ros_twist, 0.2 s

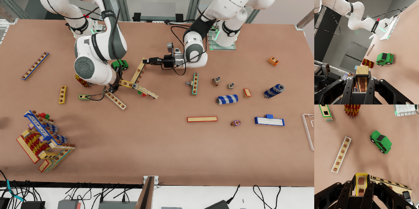R 454 -187 189, -34 8 -94, -89 28 35, 31. L 310 -52 174, -4 -99 -12, -42 13 -90, 32. Camera 839 24 935, -32 0 -95, -1 100 0

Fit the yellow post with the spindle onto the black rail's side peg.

right_twist: {linear: {x: -0.073, y: 0.106, z: 0.044}, angular: {x: -0.07, y: 0.16, z: -0.26}}
right_gripper: {position: 0.000}
left_twist: {linear: {x: 0.000, y: 0.000, z: -0.002}, angular: {x: 0.01, y: -0.02, z: 0.00}}
left_gripper: {position: 0.000}
